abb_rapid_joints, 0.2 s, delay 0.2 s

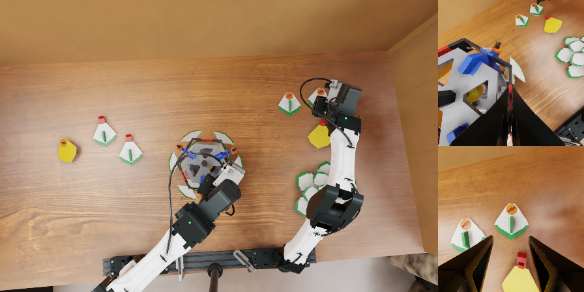R joints -19 134 111 -39 -2 -5, 537 -428 75, 48 -12 -87, -23 -97 0, 56. L joints -52 92 82 -46 -9 -11, 286 -57 210, 48 -32 -82, -59 -81 -2, 4. Camera 271 -28 1115, 12 -2 -99, -4 -100 1
T_ROB_R: MoveAbsJ [-18.5,133.7,110.9,-38.8,-2.1,-5.5], vmax, fine, tool0;
T_ROB_R: g_MoveTo 55.8;
T_ROB_L: MoveAbsJ [-51.7,91.9,81.8,-45.6,-8.6,-11.4], vmax, fine, tool0;
T_ROB_L: g_MoveTo 3.9;

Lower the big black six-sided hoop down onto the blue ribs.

T_ROB_R: g_MoveTo 56.2;
T_ROB_L: MoveAbsJ [-53.4,97.0,86.8,-49.2,-16.8,-22.2], vmax, fine, tool0;
T_ROB_L: g_MoveTo 0.0;
